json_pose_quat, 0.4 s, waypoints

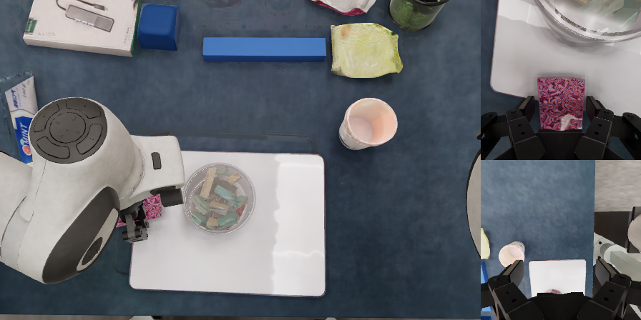R 328 -251 306, -2 -1 -100, -100 -1 2, 85. L 342 152 18, 0 0 -100, -97 -25 0, 64. Camera 192 -13 781, 28 2 -96, 6 -100 0
{"right": {"position": [0.328, -0.251, 0.306], "rotation": [0.009, 0.712, -0.702, -0.002], "gripper": 0.085}, "left": {"position": [0.342, 0.152, 0.018], "rotation": [0.001, -0.792, 0.610, 0.001], "gripper": 0.064}}

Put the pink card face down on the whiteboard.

{"left": {"position": [0.337, 0.152, 0.035], "rotation": [-0.001, -0.792, 0.610, 0.005], "gripper": 0.046}}
